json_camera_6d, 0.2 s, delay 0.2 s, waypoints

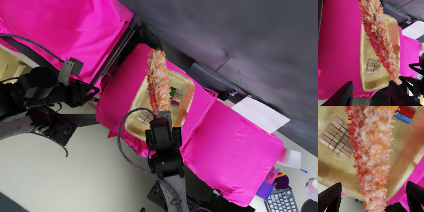R 15 95 809, -2 -24 97, 100 -8 0, 70. L -211 -54 683, 67 -16 72, 73 33 -60, 36. Camera 1208, 1 -3 -100
{"right": {"position": [0.015, 0.095, 0.809], "rotation": [-0.080, -0.966, -0.244, 0.997, -0.083, 0.001], "gripper": 0.070}, "left": {"position": [-0.211, -0.054, 0.683], "rotation": [0.145, -0.929, -0.339, 0.726, 0.333, -0.602], "gripper": 0.036}}

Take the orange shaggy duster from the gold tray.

{"right": {"position": [0.008, 0.063, 0.869], "rotation": [-0.073, -0.954, -0.292, 0.997, -0.079, 0.009], "gripper": 0.070}, "left": {"position": [-0.211, -0.054, 0.683], "rotation": [0.155, -0.929, -0.337, 0.728, 0.338, -0.597], "gripper": 0.036}}
